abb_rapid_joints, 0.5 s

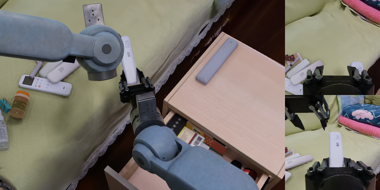R joints -14 62 -54 91 62 -1 36, 595 83 118, 81 47 -35, 50 -87 -1, 37. L joints 143 61 -91 -94 -145 -17 -68, 626 176 180, 60 28 -75, 43 -90 0, 62. Camera 68 -113 958, 48 15 -87, 29 -96 0
T_ROB_R: MoveAbsJ [-14.1,62.3,-54.1,90.7,61.7,-1.2,35.6], vmax, fine, tool0;
T_ROB_R: g_MoveTo 36.9;
T_ROB_L: MoveAbsJ [142.6,60.7,-90.9,-93.9,-144.6,-16.8,-68.3], vmax, fine, tool0;
T_ROB_L: g_MoveTo 62.1;

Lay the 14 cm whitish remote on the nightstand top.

T_ROB_R: MoveAbsJ [-16.4,57.5,-49.0,95.3,66.1,-4.3,41.1], vmax, fine, tool0;
T_ROB_R: g_MoveTo 0.0;
T_ROB_L: MoveAbsJ [142.0,54.1,-85.3,-98.4,-136.5,-11.6,-59.1], vmax, fine, tool0;
T_ROB_L: g_MoveTo 62.5;
